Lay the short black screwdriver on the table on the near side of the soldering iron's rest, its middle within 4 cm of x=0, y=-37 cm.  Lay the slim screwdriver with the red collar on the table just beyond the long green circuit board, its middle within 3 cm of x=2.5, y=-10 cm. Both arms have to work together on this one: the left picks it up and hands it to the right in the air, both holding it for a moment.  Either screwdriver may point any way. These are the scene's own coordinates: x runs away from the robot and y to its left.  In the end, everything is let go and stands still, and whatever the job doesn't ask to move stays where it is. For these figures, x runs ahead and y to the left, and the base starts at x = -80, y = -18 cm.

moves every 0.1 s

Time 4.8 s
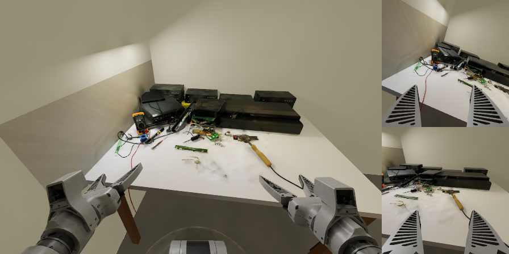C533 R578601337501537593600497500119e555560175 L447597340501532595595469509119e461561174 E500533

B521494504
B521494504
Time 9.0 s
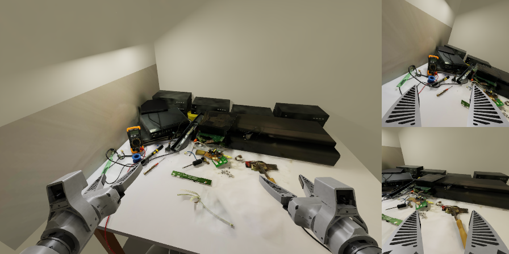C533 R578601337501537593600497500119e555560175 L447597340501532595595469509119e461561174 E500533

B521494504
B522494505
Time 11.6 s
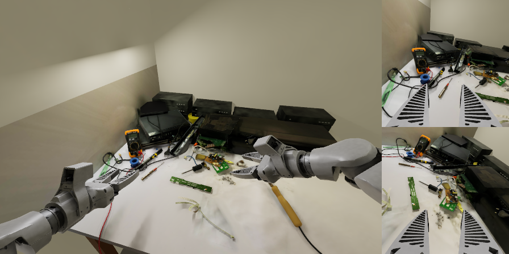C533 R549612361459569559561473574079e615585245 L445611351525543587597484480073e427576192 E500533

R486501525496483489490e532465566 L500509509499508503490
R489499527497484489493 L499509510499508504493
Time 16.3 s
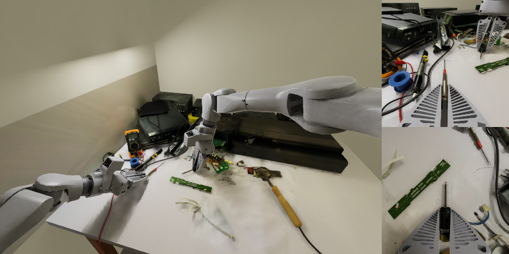C533 R510642382482598492454499589022e577541323 L451642372550559564579500439010e398575233 E500533

R500498502500500500479 L499501500500499500489
R500499501500500500479 L500501499500499500492
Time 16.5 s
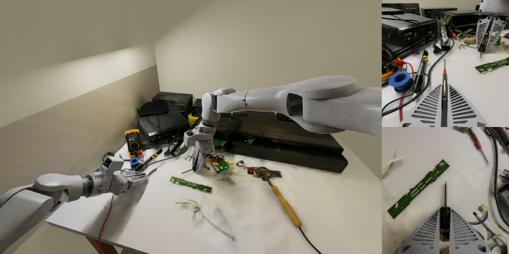C533 R510642382482598492454499589022e577541324 L451642372550559564579500439009e398575233 E500533

R500500500500500500479 L500501500500500500492
L499501500500500500492
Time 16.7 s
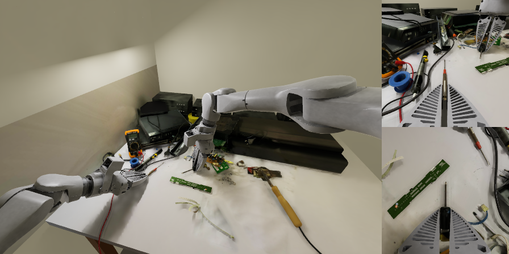C533 R509642382482598492454499589022e577541324 L451642372550558564579500439009e398575233 E500533

R500491500 L499492500
R500482500 L499483500
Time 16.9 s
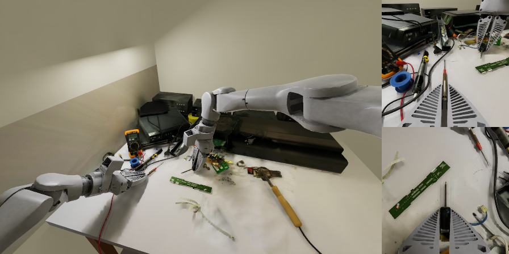C533 R509640382482598492453499589022e577540324 L451640372549559564579501439009e398574233 E500533

R505467500 L505467499
R509456499 L510457498
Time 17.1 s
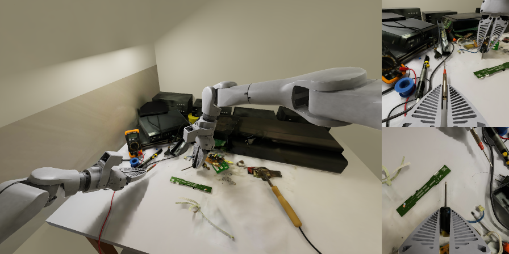C533 R510634381482598491453499588022e579536324 L452633371549559564579500439009e397573233 E500533

R508470501 L508472498
R505488503e505488501 L503490500
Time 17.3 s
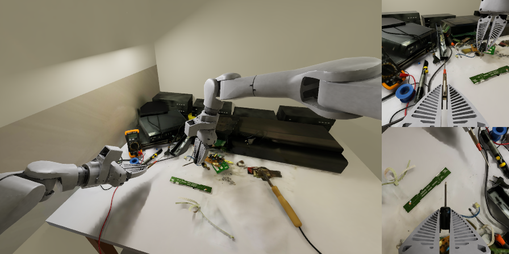C533 R511629381482598491454499589022e582533324 L453629371549559564579500439009e397573233 E500533

R502499501e501494501 L500498501
R500498502 L500498501
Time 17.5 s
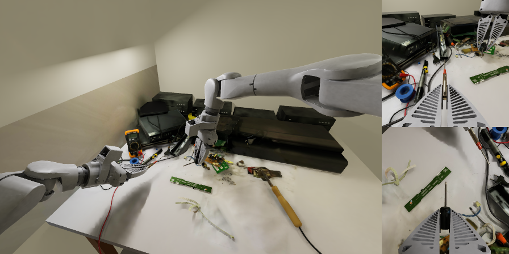C533 R512629381482598492454499589022e582532325 L453629371549559564579500439009e397573233 E500533

R499499501 L500498501
L500498501
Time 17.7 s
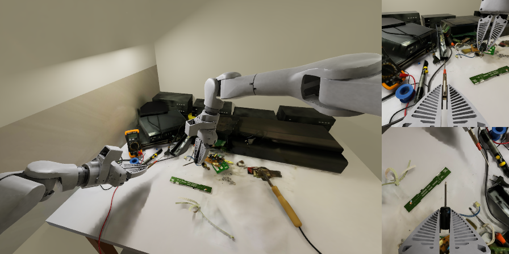C533 R511628381482598492454499589022e582531325 L453629371549559564579500439009e397573233 E500533

hold
hold
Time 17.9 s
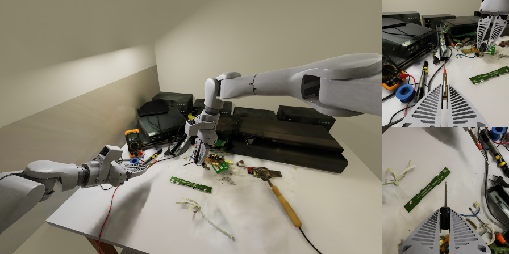C533 R511628381482598492454499589022e582531325 L453628371549559564579500439009e397573233 E500533

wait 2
R512498495500506500490
R523495489500511500490
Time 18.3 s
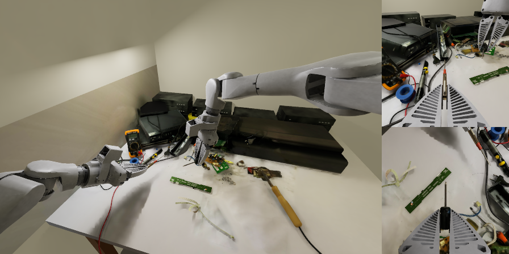C533 R513628379481598493458499591021e586530324 L453628371549559564579500439009e397573233 E500533

R534494487500515499490
R536494486500516500490
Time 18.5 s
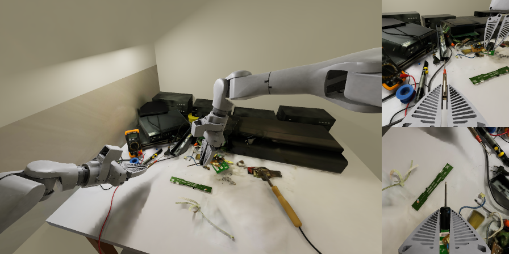C533 R519627377480598495467499595021e593528322 L453628371549559564579500439009e397573233 E500533

R530495489500512500490
R531496488500512499490e529489487
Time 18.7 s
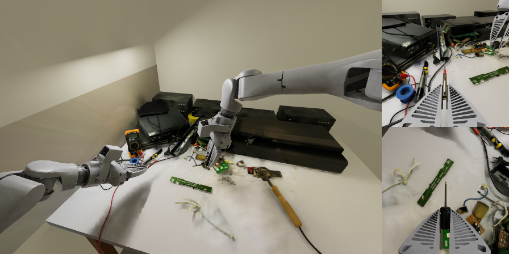C533 R525626374480598496475499597021e600526319 L453628371549559564579500439009e397573233 E500533

R533497486500515499490e531490484
R529496490500513499490
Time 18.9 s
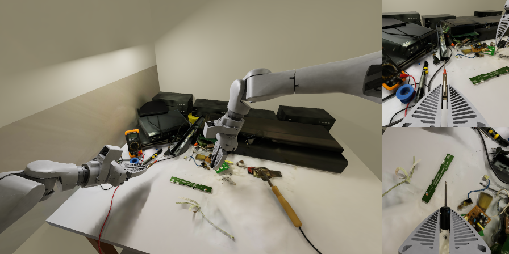C533 R530626371480598498485499599021e606524316 L453628371549559564579500439009e397573233 E500533

R529498489500512500490
R532500486500514500490
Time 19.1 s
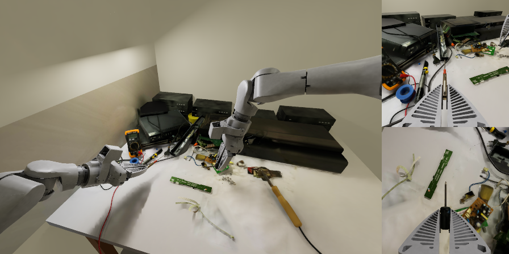C533 R536626369480598500493499600021e611524313 L453628371549559564579500439009e397573233 E500533

R529500487500513500490
R529500488500513499490
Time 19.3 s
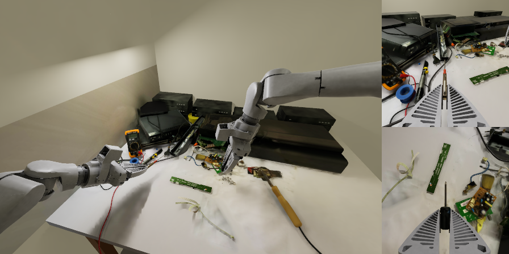C533 R541626366480598501502499600021e616524309 L453628371549559564579500439009e397573233 E500533

R532500486500514500490
R528501488500512500490
